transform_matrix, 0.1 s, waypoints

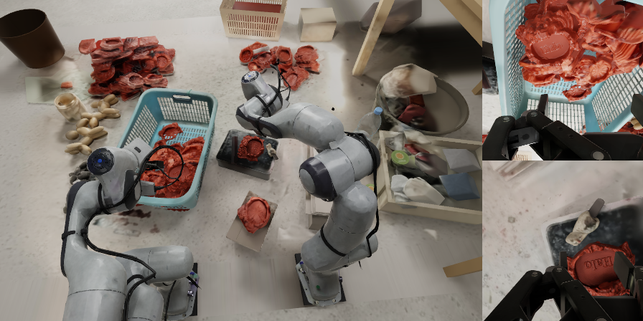R 576 -152 264, 2 -25 -97, -77 62 -18, 53. L 346 344 398, 47 -1 -88, 2 100 0, 88. Camera -189 11 1248, 53 -2 -85, -8 -100 -3
right matrix: -0.639 -0.769 0.018 0.576 -0.747 0.615 -0.254 -0.152 0.184 -0.175 -0.967 0.264; gripper: 0.053
left matrix: -0.882 0.021 0.472 0.346 0.016 1.000 -0.014 0.344 -0.472 -0.005 -0.882 0.398; gripper: 0.088

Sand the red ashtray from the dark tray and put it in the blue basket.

right matrix: -0.501 -0.864 -0.043 0.643 -0.807 0.485 -0.336 -0.107 0.311 -0.134 -0.941 0.208
